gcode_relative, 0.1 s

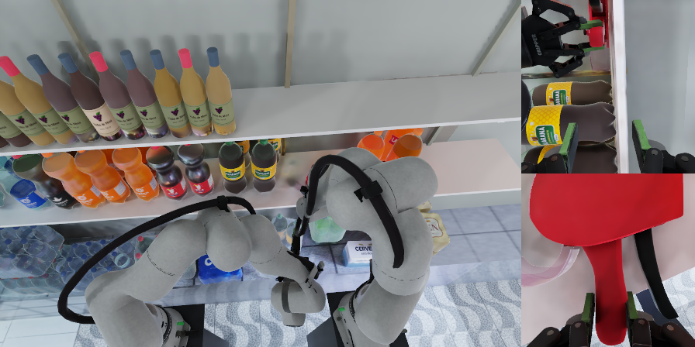R 472 -276 33, 23 -9 -97, -40 -92 -1, 29. L 315 -167 22, 99 -17 0, 0 1 -100, 53. Camera -126 -9 1116, 57 -3 -82, -8 -100 -2

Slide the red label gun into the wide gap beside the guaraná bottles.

T1 G91 G1 X4.5 Y-0.6 Z0.1 A0.0 B-0.1 C0.6 S0.4
T2 G91 G1 X0.0 Y0.0 Z0.0 A0.0 B0.0 C0.0 S52.9
